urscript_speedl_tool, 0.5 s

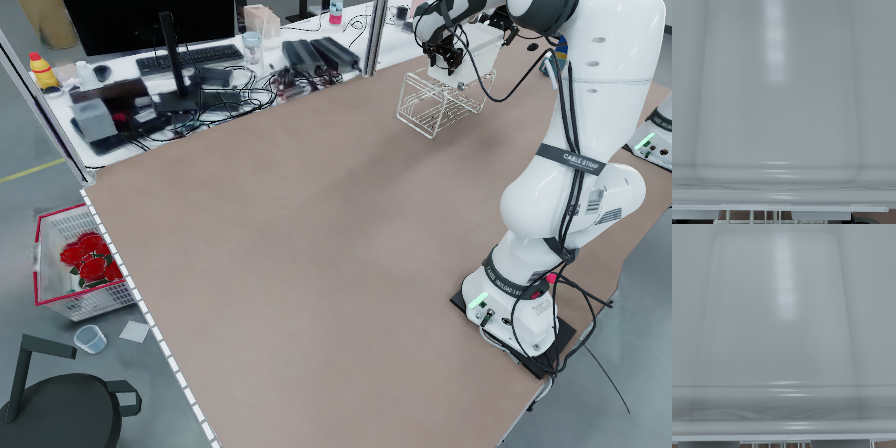R 565 509 1298, -36 88 -30, -65 -1 76, 70. L 389 521 1150, 35 89 29, 65 -1 -76, 70. Camera 750, 6 75 66, 100 -8 0

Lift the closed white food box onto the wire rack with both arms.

speedl(in_tool([-0.020, 0.003, 0.026, 0.01, -0.01, 0.00]), a=5) # right
rq_move(53) # right
speedl(in_tool([-0.016, -0.004, 0.019, -0.02, -0.01, 0.00]), a=5) # left
rq_move(54) # left
